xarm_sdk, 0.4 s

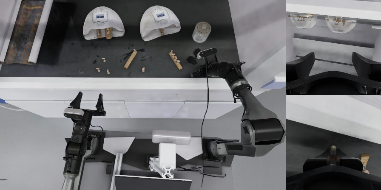R 368 -222 37, 43 18 -88, -37 93 1, 9. L 188 280 104, 99 -9 -5, 9 99 -10, 86. Camera -44 40 852, 31 2 -95, 5 -100 0
right.set_servo_cartesian([367.7, -222.1, 36.9, 179.5, 28.1, -158.5])
right.set_gripper_position(90)
left.set_servo_cartesian([187.6, 280.2, 104.1, -116.0, 83.3, -121.1])
left.set_gripper_position(850)

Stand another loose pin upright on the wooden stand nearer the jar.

right.set_servo_cartesian([382.8, -152.5, 74.7, 179.4, 28.0, -159.5])
right.set_gripper_position(33)
left.set_servo_cartesian([187.7, 280.2, 104.1, -115.8, 83.3, -121.0])
